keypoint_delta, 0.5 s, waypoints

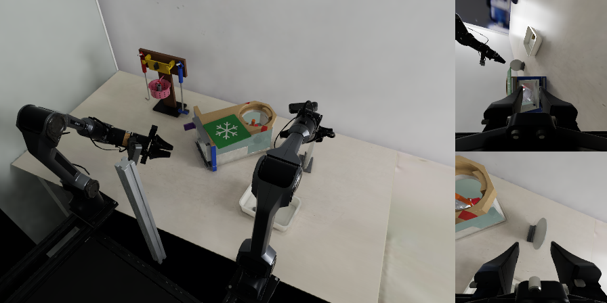R 267 801 766, 19 85 49, 98 -17 -8, 58. L -202 836 737, 92 39 0, -39 91 -15, 29. Camera 993, 0 75 66, 100 0 0

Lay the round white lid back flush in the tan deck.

R525510480493491515489517479 L499498499498504499501496499
